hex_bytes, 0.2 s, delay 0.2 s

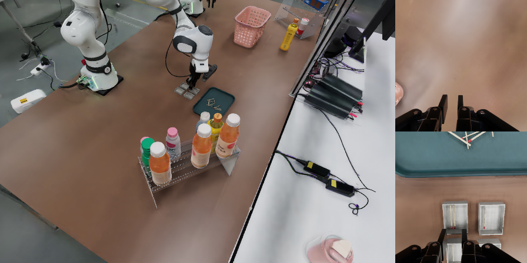R 23 849 949, -13 99 8, -53 0 -85, 23. L 117 592 1380, 0 100 -8, -99 -1 -13, 18. Camera 884, 5 81 59, 100 -6 0

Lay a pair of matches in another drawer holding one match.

91D83F6E17F2834792BC4800800800800800800CC0
